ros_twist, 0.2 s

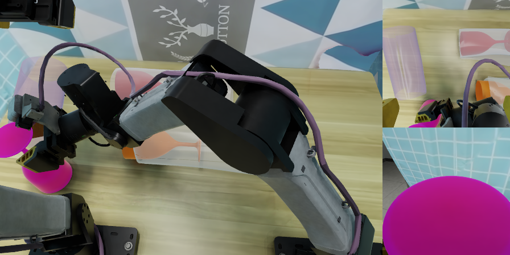R 143 349 131, -37 91 -19, 93 37 -1, 55. L 269 279 318, 47 2 -88, 2 -100 -1, 94. Camera -84 -5 568, 55 7 -83, 7 -100 -4

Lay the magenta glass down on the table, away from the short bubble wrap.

right_twist: {linear: {x: 0.002, y: 0.002, z: -0.003}, angular: {x: -0.01, y: -0.03, z: 0.01}}
right_gripper: {position: 0.028}
left_twist: {linear: {x: 0.000, y: 0.000, z: 0.000}, angular: {x: 0.00, y: 0.00, z: 0.00}}
left_gripper: {position: 0.094}
